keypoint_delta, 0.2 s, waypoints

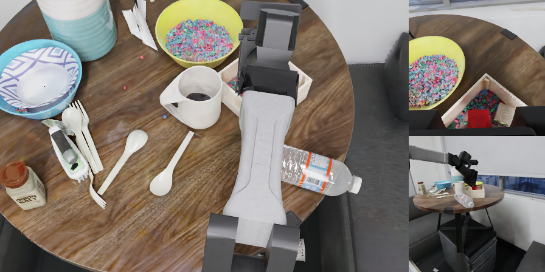R 97 689 512, 1 62 78, 100 4 -4, 26. Camera 761, 0 87 49, 100 0 0

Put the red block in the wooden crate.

R497506498484503496514504496
